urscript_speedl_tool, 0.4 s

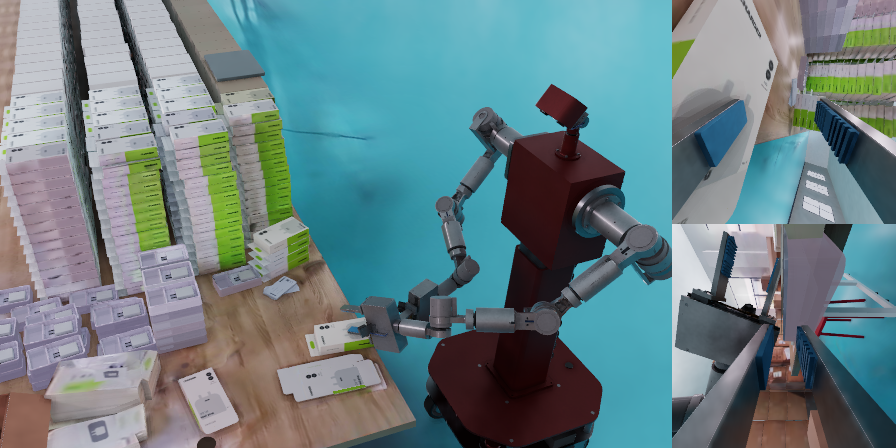R 166 1310 1396, -71 1 -71, 1 100 1, 21. L 38 1265 1381, -75 36 56, -29 -93 22, 63. Base. Head 0 54. Camera 1339, 0 56 83, 100 0 0

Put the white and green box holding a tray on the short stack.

speedl(in_tool([0.009, -0.002, 0.015, 0.00, 0.01, -0.01]), a=5) # right
rq_move(185) # right
speedl(in_tool([0.000, 0.000, 0.000, 0.00, 0.00, 0.00]), a=5) # left
rq_move(34) # left
set_base([0.000, 0.000, 0.000])
set_head([0.00, 0.00])
